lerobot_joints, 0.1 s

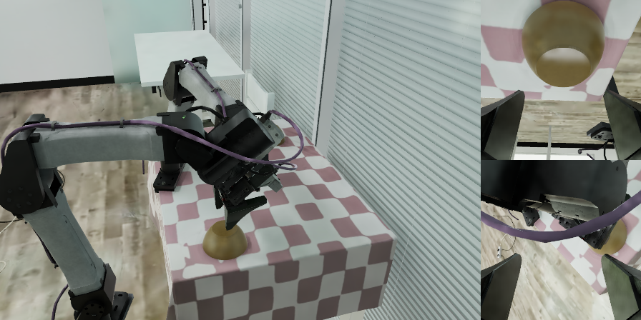R joints 14 78 77 -51 -57 -4, 242 -102 290, 12 90 -43, 69 -39 -61, 87. L joints -50 118 101 -72 -2 -74, 226 -7 101, 4 2 -100, 40 -92 0, 86. Camera 336 -804 725, -8 86 -50, 100 9 0
{"right_j1.pos": 14.1, "right_j2.pos": 77.6, "right_j3.pos": 76.7, "right_j4.pos": -50.8, "right_j5.pos": -57.2, "right_j6.pos": -3.7, "right_grip.pos": 100, "left_j1.pos": -50.4, "left_j2.pos": 118.1, "left_j3.pos": 100.9, "left_j4.pos": -72.3, "left_j5.pos": -2.2, "left_j6.pos": -74.1, "left_grip.pos": 99}

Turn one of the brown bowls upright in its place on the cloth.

{"right_j1.pos": 14.1, "right_j2.pos": 77.6, "right_j3.pos": 76.7, "right_j4.pos": -50.8, "right_j5.pos": -57.2, "right_j6.pos": -3.7, "right_grip.pos": 100, "left_j1.pos": -50.1, "left_j2.pos": 118.9, "left_j3.pos": 96.8, "left_j4.pos": -67.4, "left_j5.pos": -1.3, "left_j6.pos": -73.8, "left_grip.pos": 100}
